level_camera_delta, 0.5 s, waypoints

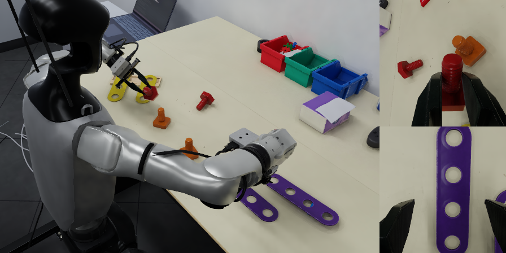R 133 647 604, -27 91 31, 78 1 63, 72. L -131 614 938, 75 54 -39, -67 60 -44, 20. Camera 708, 0 63 78, 100 0 0

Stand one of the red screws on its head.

R505496500501502499501 L473497519460469496480
